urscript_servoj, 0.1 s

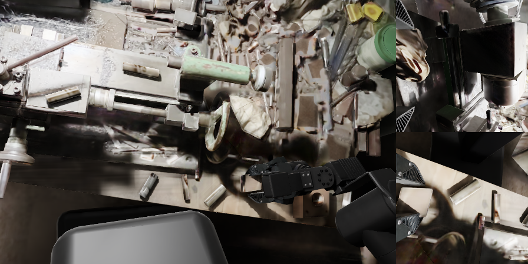R joints 76 -59 -50 -146 1 16 68, 184 -285 38, -4 38 -92, 99 11 0, 42. L joints 43 29 84 -149 40 67 -62, 259 436 240, 74 -32 -59, -39 -92 1, 108. Camera 160 1 858, 18 -19 -97, -4 -98 18
servoj([1.3345, -1.0224, -0.8748, -2.5434, 0.0129, 0.2770, 1.1789]) # right
rq_move(155) # right
servoj([0.7532, 0.5012, 1.4691, -2.6010, 0.7021, 1.1779, -1.0899]) # left
rq_move(0) # left

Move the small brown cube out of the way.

servoj([1.3219, -1.0543, -0.8413, -2.5914, 0.0088, 0.3686, 1.1445]) # right
rq_move(255) # right
